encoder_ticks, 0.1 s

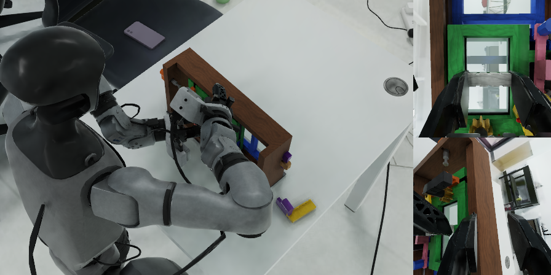R joints -83 -75 86 -34 32 17 -12, 321 -28 209, 65 66 -37, 58 -11 81, 32. L joints -65 36 -104 -15 1 54 50, 315 -29 113, 82 -58 0, 0 0 -100, 42. Camera -168 -475 1054, 40 38 -84, 69 -72 0
1109,1200,3024,1661,2414,2243,1914,32,1312,2454,860,1882,2062,2664,2620,42

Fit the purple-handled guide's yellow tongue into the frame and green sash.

1109,1200,3024,1661,2414,2243,1914,33,1319,2449,858,1900,2064,2653,2627,0
